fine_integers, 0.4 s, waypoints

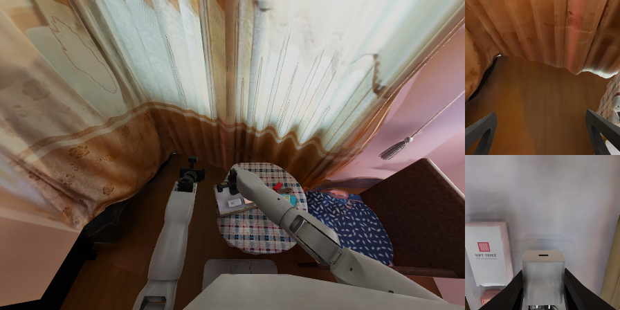R 534 54 61, -3 9 -100, 97 25 -1, 37. L 599 279 222, 77 6 -63, -3 -99 -14, 89. Base. Camera 158 59 953, 60 0 -80, 0 -100 0
53419,5429,6106,-18679,-24206,-804,3710,59915,27857,22241,-27372,1345,-12942,8942,0,0,0

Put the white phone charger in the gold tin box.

53276,5066,4166,-18708,-24203,-662,3265,59935,27858,22264,-27369,1345,-12947,8941,-3,-2,4
